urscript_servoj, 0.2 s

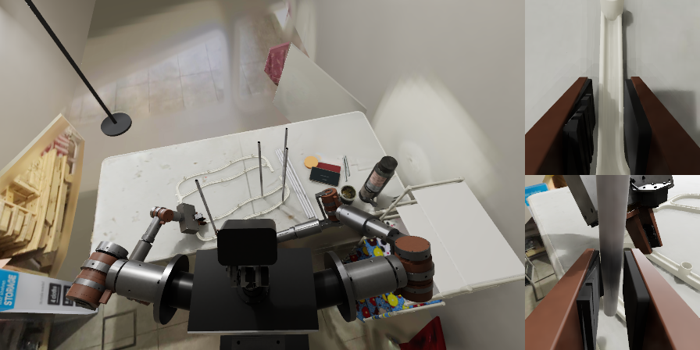R joints -44 102 -13 -62 -36 26 102, 294 201 99, 30 89 -35, 93 -35 -9, 12. L joints -80 -82 98 -107 -35 74 53, 388 306 23, 17 -54 -83, -95 -30 -1, 15. Camera -151 -38 1366, 52 2 -85, -1 -100 -3
servoj([-0.7763, 1.7873, -0.2292, -1.0800, -0.6295, 0.4482, 1.7746]) # right
rq_move(214) # right
servoj([-1.4008, -1.4287, 1.7084, -1.8719, -0.6076, 1.2860, 0.9237]) # left
rq_move(201) # left

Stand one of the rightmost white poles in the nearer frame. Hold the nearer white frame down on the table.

servoj([-0.6926, 1.8881, -0.3164, -0.9736, -0.6225, 0.3997, 1.8262]) # right
rq_move(230) # right
rq_move(227) # left
